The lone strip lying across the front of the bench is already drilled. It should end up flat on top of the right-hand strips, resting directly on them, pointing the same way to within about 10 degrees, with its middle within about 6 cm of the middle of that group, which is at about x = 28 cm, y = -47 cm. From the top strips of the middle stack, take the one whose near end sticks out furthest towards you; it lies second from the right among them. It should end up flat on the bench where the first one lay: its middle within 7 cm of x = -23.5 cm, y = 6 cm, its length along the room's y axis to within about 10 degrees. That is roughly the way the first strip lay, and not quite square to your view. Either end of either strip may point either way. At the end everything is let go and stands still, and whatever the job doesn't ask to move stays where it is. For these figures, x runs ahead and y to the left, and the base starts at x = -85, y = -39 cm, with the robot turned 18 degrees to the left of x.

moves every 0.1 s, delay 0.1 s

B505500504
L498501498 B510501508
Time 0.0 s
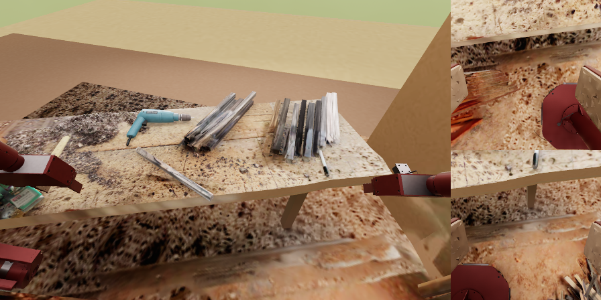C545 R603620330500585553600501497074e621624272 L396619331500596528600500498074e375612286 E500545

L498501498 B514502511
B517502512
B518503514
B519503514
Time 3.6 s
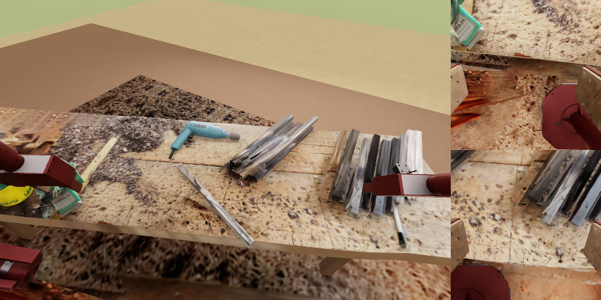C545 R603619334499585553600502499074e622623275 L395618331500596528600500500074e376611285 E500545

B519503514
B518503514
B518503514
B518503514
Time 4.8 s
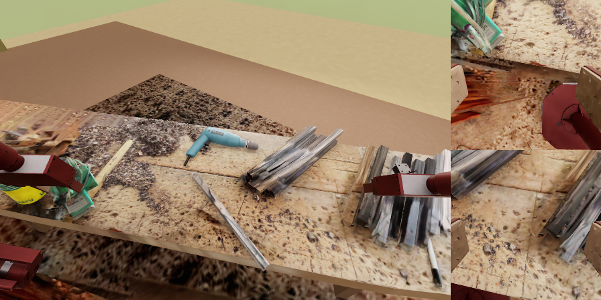C545 R600621335499585553600502499074e620624276 L393619332500596528600500500074e374613286 E500545

B518503515
B519503515
B519503514
B519503514
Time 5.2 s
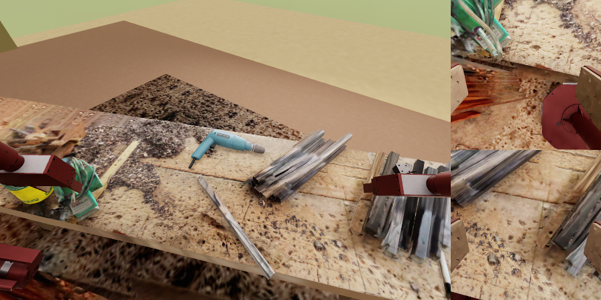C545 R600618335499585553600502499074e619621276 L392616332500596528600500500074e373610286 E500545

B519503514
B519503514
B519503514
B519503514
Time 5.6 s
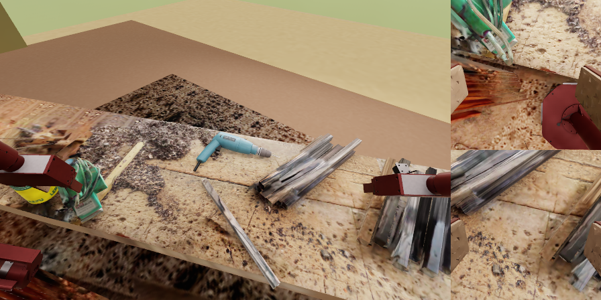C545 R605619335499585553600502500074e625622277 L397618331499596528600500500074e378611285 E500545

B518503514
B518503514
B518503514
B519503514
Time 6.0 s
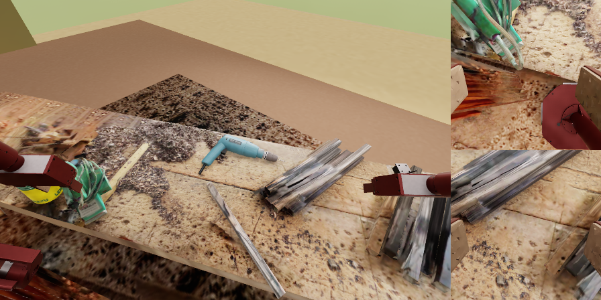C546 R603620330500585553600502498074e623624271 L396619328500596528600500499074e377612282 E500545

B519503514
B514502510
B509502507
hold
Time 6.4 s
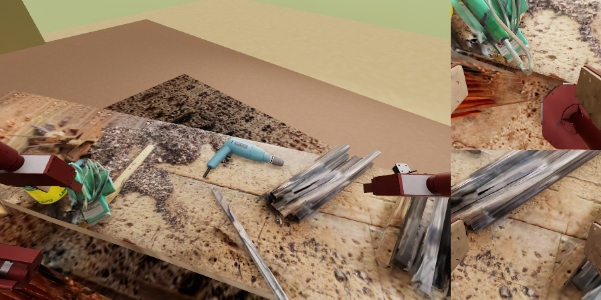C545 R605618336500585553600502498074e625622277 L398617335500596528600500499074e378611289 E500545

hold
hold
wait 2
R493504502499499500500e496501501
R474515508496495501500e487504502
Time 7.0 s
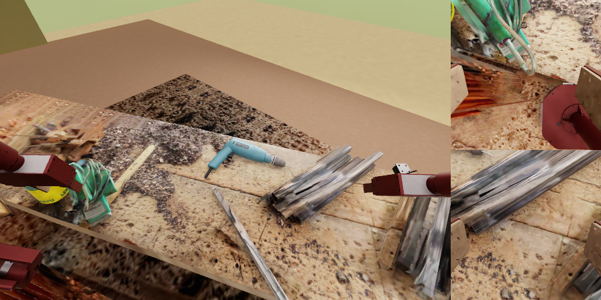C545 R604619336500585552600501498074e622623277 L398617335500596528600500499074e378611289 E500545

R450528513493490502500e475508502
R428540513491487503500e465510502
R411550508490485502500e458511500
R401557499490483499500e453510499
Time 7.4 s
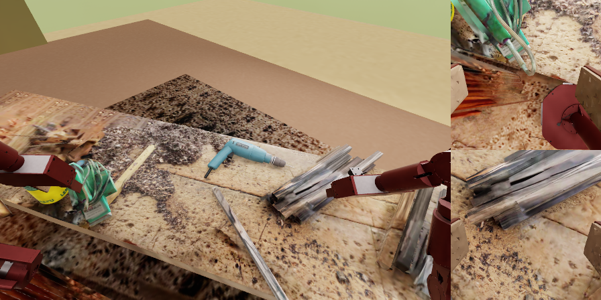C545 R575636341488591540599506516074e610626278 L398617335500596528600500499074e378611289 E500545

R398559489490482497500e451508497
R403556481492483496500e453505496
R414551475495485495500e458503494
R430543474497486495500e464502493
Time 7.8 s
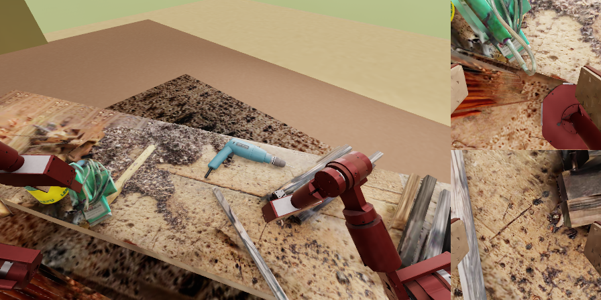C545 R538658335486595526593504537074e593629276 L398617335500596528600500499074e378611289 E500545

R449531478499489496500e473501494
R472518487500494497500e485500496
R490506495e494500499
R498501499
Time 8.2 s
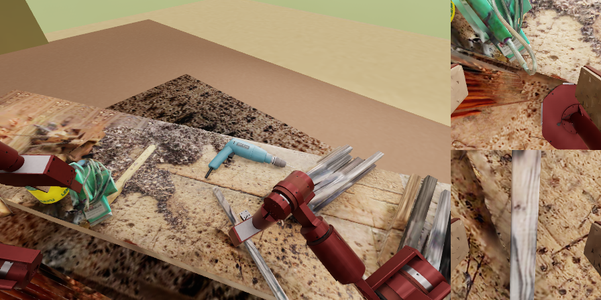C545 R520670328488597522587500549074e582629274 L398617335500596528600500499074e378611289 E500545

hold
hold
hold
R500503500500500500483
R499507501500501500483
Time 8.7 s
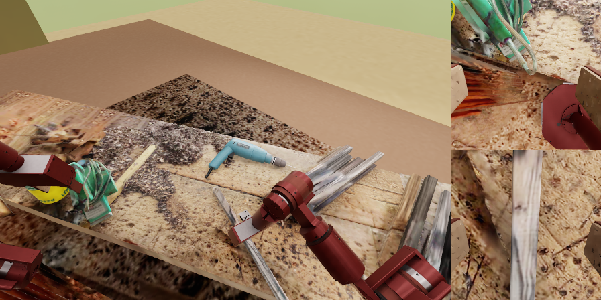C545 R520670328488597523587499549068e582629274 L398617335500596528600500499074e378611289 E500545

R499508501500501500495
R500507500
R500506500
R500505500
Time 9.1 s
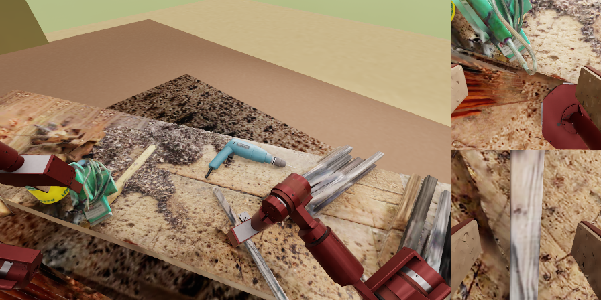C545 R519673328488597523588500548058e582630273 L398617335500596528600500499074e378611289 E500545

R499505500
R499504501
R500504500
R500504500
